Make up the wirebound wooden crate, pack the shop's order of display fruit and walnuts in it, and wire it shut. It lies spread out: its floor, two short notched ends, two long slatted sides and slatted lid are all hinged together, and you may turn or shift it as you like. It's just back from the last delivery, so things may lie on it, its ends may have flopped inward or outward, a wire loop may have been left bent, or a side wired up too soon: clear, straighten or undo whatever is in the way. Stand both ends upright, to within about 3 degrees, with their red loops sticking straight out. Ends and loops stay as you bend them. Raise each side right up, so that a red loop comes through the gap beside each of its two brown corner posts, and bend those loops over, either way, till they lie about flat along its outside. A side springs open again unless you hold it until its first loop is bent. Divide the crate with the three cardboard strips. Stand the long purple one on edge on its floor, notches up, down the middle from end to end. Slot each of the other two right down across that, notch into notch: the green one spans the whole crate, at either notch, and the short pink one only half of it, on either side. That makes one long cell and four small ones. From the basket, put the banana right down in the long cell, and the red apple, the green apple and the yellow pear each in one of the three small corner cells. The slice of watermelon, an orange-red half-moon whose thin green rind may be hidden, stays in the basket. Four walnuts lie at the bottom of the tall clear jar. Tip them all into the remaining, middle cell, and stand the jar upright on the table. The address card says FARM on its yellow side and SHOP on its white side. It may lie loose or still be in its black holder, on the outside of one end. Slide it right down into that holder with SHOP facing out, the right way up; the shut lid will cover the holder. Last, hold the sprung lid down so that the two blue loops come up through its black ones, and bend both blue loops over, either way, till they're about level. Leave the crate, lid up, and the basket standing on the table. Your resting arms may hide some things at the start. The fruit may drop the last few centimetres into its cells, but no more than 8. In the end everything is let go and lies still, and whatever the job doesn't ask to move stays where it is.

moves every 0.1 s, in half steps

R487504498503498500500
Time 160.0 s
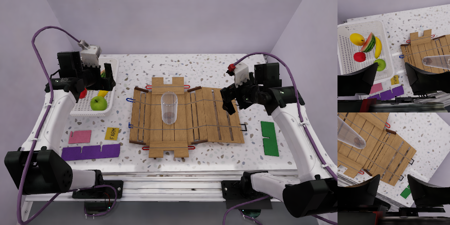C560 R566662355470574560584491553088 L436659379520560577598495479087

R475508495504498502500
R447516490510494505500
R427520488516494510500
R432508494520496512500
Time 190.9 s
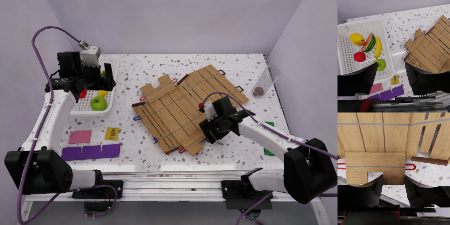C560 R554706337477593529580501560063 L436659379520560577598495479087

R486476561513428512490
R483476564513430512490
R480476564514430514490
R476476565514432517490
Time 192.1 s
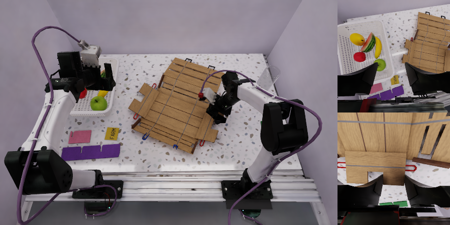C560 R562706362467594509535504594063 L436659379520560577598495479087

R449474548512440524490
R447474534509450524490
R448474525509456524490
R448474523509458524490
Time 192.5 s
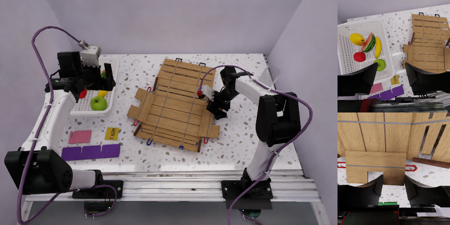C560 R561706367466594504522504597063 L436659379520560577598495479087

R447476524508460525490
R449476520508464525490
R447474518508464525490
R447474518507466523490
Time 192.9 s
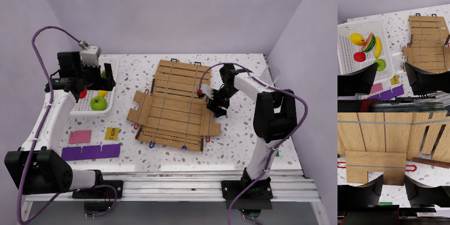C560 R561707370465594502515504599063 L436659379520560577598495479087

R448474515507466523490
R448474513507470523490
R450476508507472523490
R450476506507474523490
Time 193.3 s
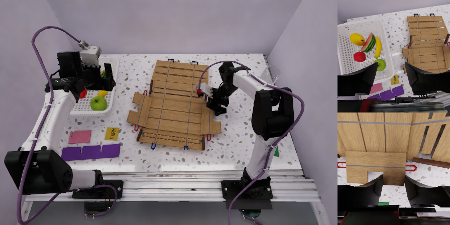C560 R560706372465594500511504599063 L436659379520560577598495479087

R450474506507474523490
R450476503507476523490
R451474504508478522490
R452474502508478522490
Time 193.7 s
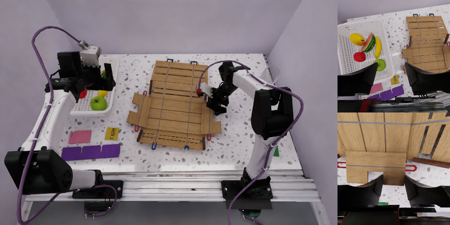C560 R560707372464593500510504599063 L436659379520560577598495479087

R452474502508478522490
R452474502508478522490
R452474502507478523490
R452474502507478523490
R453474503508478522490
R454474502508478522490
R454474502507480520490
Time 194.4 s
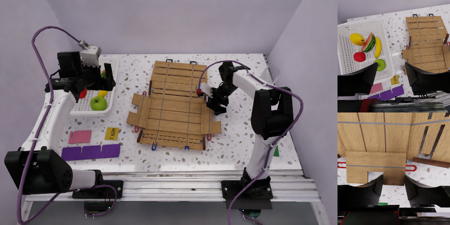C560 R560707372464593500509504600063 L436659379520560577598495479087

R454476502507480520490
R454474502507480520490
R454476502507480520490
R454476502507480520490
R454474502507480520490
R454474502507480520490
R454474502507480520490
R454476502507480520490
R454476502507480520490
R457476502507482520490
R459476501505484519490
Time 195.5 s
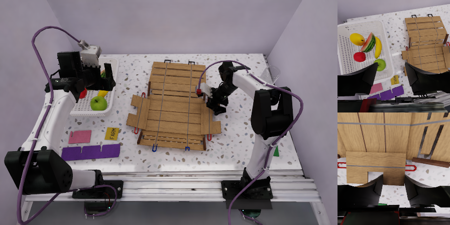C560 R559706372462593499507504600063 L436659379520560577598495479087

R462476501505484519490
R462476501506486516490
R462476501506486516490
R462476501506486516490
R462476501506486516490
R462476501506484516490
R463476500506484516490
R462476498506482516490
R461476494506478516490
R460476492506476516490
